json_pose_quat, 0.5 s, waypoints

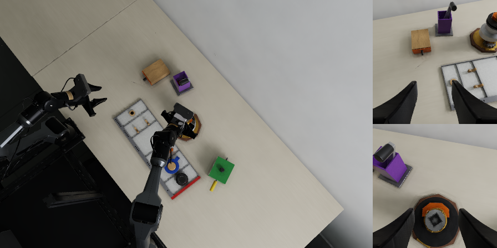R 445 8 167, 59 16 -79, 26 -97 0, 56. L 229 284 227, 73 -14 -67, -20 -98 -1, 45. Camera 278 -204 1387, 12 16 -98, 79 -61 0
{"right": {"position": [0.445, 0.008, 0.167], "rotation": [0.044, -0.938, -0.125, -0.322], "gripper": 0.056}, "left": {"position": [0.229, 0.284, 0.227], "rotation": [0.037, 0.909, -0.091, 0.406], "gripper": 0.045}}

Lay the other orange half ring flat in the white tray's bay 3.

{"right": {"position": [0.460, 0.016, 0.128], "rotation": [0.043, -0.938, -0.122, -0.322], "gripper": 0.057}, "left": {"position": [0.230, 0.284, 0.227], "rotation": [0.036, 0.909, -0.090, 0.406], "gripper": 0.046}}
